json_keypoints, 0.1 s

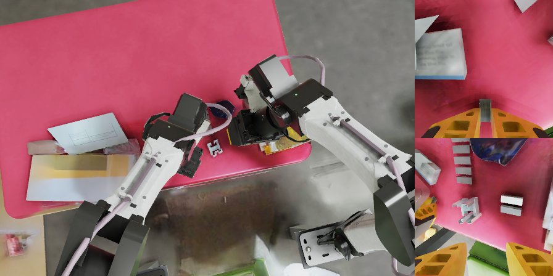R 268 -80 76, -1 46 -89, 0 -89 -46, 32. L 259 64 17, 1 -1 -100, -65 -76 0, 7. Camera 111 36 959, 19 -5 -98, -23 -97 0
{"right": {"points": [268.9, -134.7, 182.4, 268.0, -56.5, 87.7, 268.0, -103.1, 63.7]}, "left": {"points": [257.6, 64.8, 136.5, 250.0, 53.1, 16.6, 267.6, 73.9, 16.5]}}

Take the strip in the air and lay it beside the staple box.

{"right": {"points": [268.9, -134.6, 182.4, 268.0, -56.8, 87.5, 268.0, -102.5, 64.0]}, "left": {"points": [253.1, 68.1, 131.3, 245.0, 60.6, 11.3, 258.7, 76.8, 11.2]}}
